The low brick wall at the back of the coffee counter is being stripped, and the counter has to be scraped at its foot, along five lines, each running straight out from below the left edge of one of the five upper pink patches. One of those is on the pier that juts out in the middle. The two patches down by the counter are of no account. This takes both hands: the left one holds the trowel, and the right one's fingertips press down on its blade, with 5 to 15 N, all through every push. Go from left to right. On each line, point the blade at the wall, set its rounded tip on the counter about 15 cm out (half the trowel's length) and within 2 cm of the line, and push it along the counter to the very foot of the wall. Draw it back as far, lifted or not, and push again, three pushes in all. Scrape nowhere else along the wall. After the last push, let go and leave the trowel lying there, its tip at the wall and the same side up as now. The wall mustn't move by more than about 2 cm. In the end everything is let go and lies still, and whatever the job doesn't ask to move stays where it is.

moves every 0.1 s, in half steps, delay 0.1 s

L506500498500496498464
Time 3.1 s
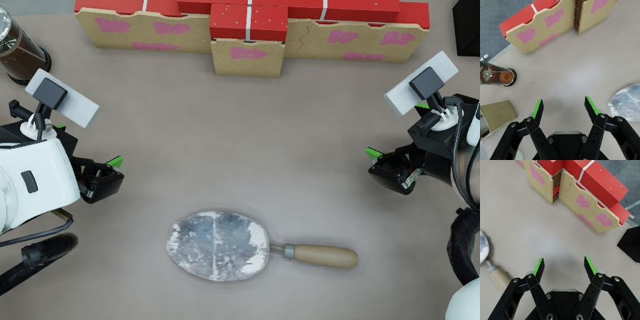C575 R551636299478584550576482563089e605530176 L443637295516585550587512452090e401530169

L510500494500492498464
L525500487498482496467
L533500482498474494477
L541498478496468494487
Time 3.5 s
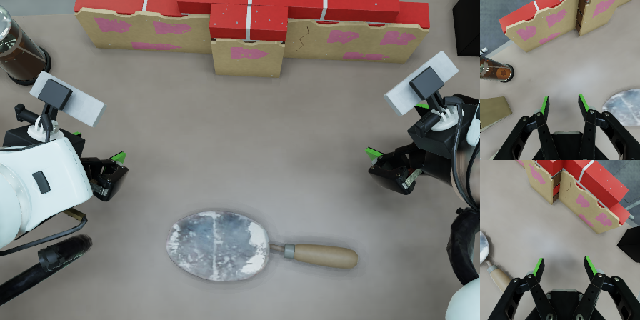C575 R551636299478584550576482563089e605530176 L447638293514585550592508461062e403530168

L541498476496466494500
L543498478498466494500
L543500478498464492500
L541502478496464492500
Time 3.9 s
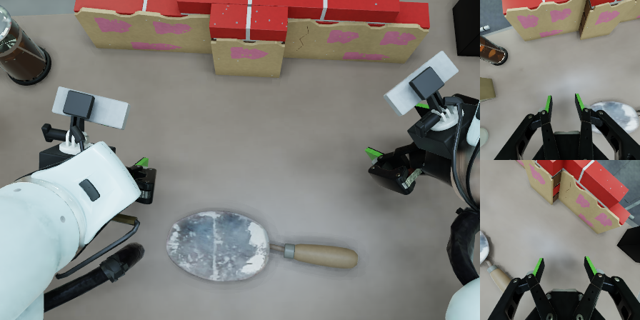C575 R551636299478584550576482563089e605530176 L456638288506586551599501485054e411531163

L543500478496466494500
L545498478496466494500
L543500478498464492500
L543500480498464492500
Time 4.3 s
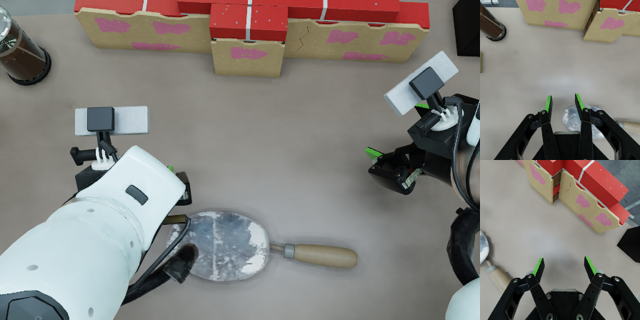C575 R551636299478584550576482563089e605530176 L466638283499587549599494512054e417532160

L543502478496466494500
L545500478496466494500
L545500478496466492500
L545504478496466492500
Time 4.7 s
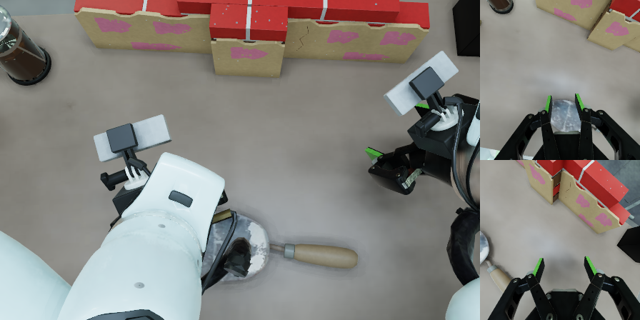C575 R551636299478584550576482563089e605530176 L475638278492589546592489537054e422534159

L545504478496464492500
L547502478496464492500
L547502478496466492500
L545504478496466492500
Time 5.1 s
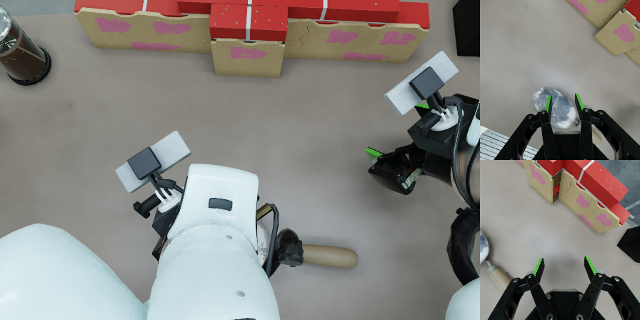C575 R551636299478584550576482563089e605530176 L485639273487590541578484560054e426535160

L545506478496466492500
L547506476496466492500
L547508476494466492500
L547508476494466492500
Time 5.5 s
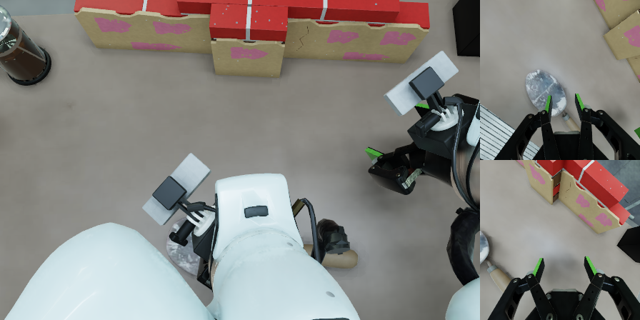C575 R551636299478584550576482563089e605530176 L494640268483592535559481579054e430536163

L547508478496466490500
L547510476496466492500
L545514476496464492500
L547520478496464492500
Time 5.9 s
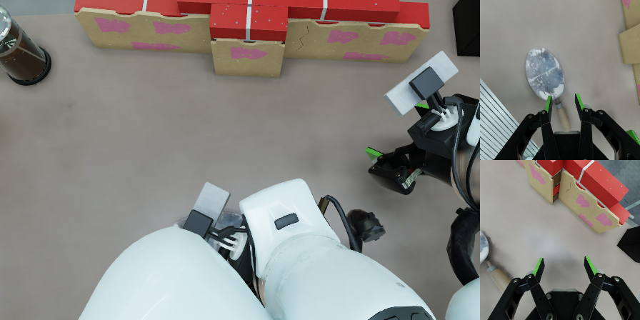C575 R551636299478584550576482563089e605530176 L504642263482594528535480592054e437539164

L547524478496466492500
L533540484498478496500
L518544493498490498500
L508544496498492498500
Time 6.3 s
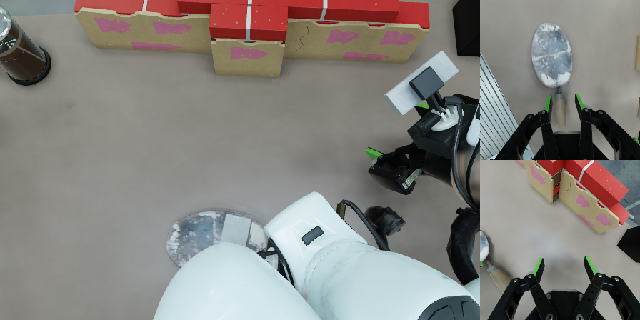C575 R551636299478584550576482563089e605530176 L512648259481596522515480597054e446544162

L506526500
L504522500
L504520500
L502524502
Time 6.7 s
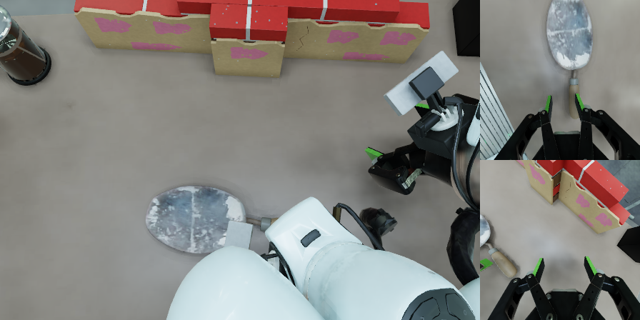C575 R551636299478584550576482563089e605530176 L513654259481596521512481597054e450547162

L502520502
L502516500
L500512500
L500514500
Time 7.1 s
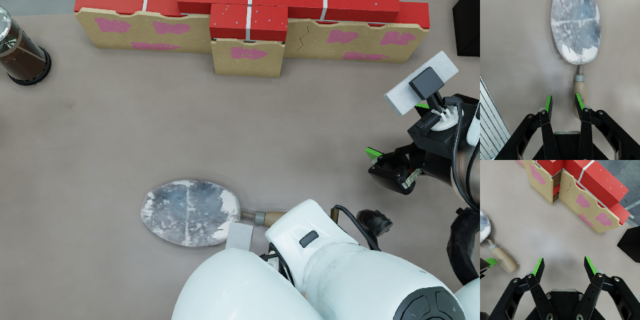C575 R551636299478584550576482563089e605530176 L513658259481596521512481597054e452548162

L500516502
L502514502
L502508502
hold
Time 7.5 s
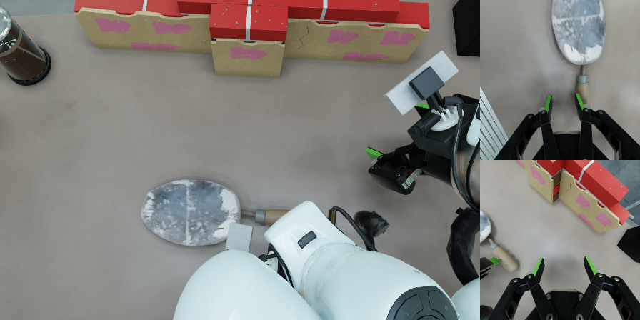C575 R551636299478584550576482563089e605530176 L513660259481596521512481597054e453549162

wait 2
L500488500
L500474500
L494446504
L488430507
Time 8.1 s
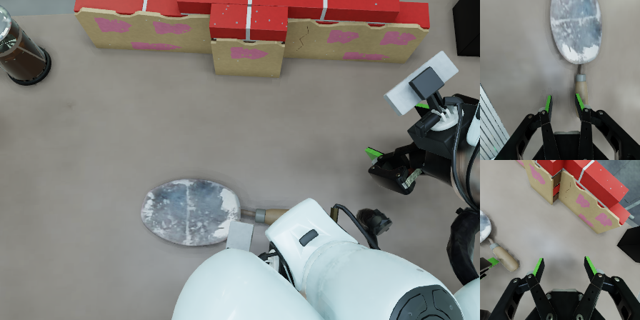C575 R551636299478584550576482563089e605530176 L513657259482596521512481597054e452548162

L471450529500498500500
L456482546
L462502540
L475514531500498500500
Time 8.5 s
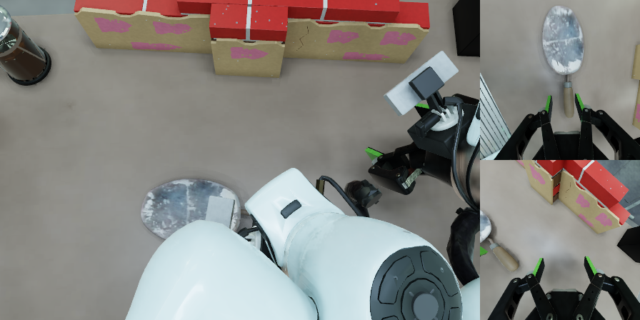C575 R551636299478584550576482563089e605530176 L507648266482596521511481597054e448546164

L481522523
L477530529
L489516518
L500516502
